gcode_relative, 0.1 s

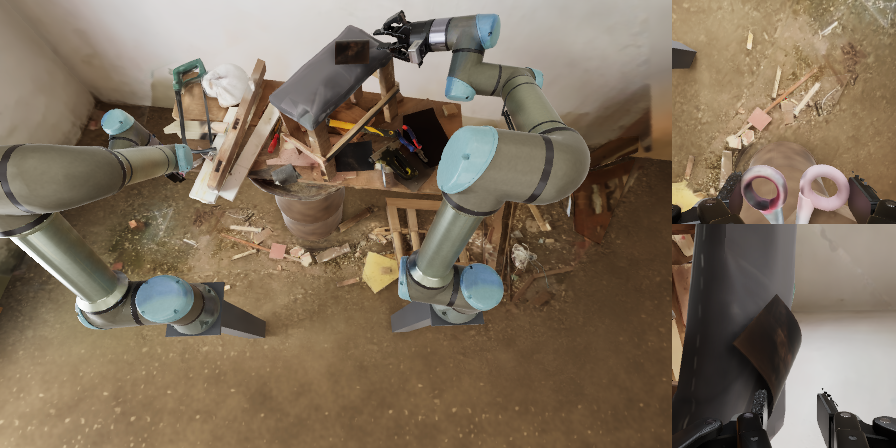R 702 -183 360, 48 75 -45, 24 38 89, 38. L 490 519 4, 7 -12 -99, 88 48 0, 75. Camera -152 -13 1092, 36 -2 -93, -4 -100 1

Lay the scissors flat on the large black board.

T2 G91 G1 X-4.1 Y3.6 Z-0.5 A0.5 B0.1 C-0.2 S34.1
